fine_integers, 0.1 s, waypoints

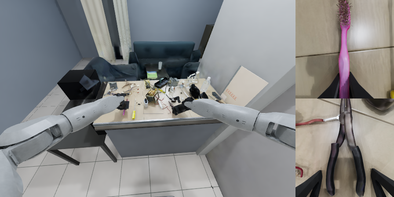R 698 -219 15, 40 16 -90, 36 -93 0, 73. L 745 232 24, 40 -4 -92, -8 -100 1, 12. Base. Head -3 45. Camera 162 56 704, 71 -3 -70, -4 -100 0
69777,-21864,1501,-29346,-5458,-6597,7278,74459,23235,2367,30490,-1223,6416,1232,0,0,0,-461,7776

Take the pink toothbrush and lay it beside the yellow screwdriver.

69807,-21883,1444,-29356,-5480,-6548,7400,74469,23192,2297,30591,-1296,6213,0,-11,0,-5,-451,7671
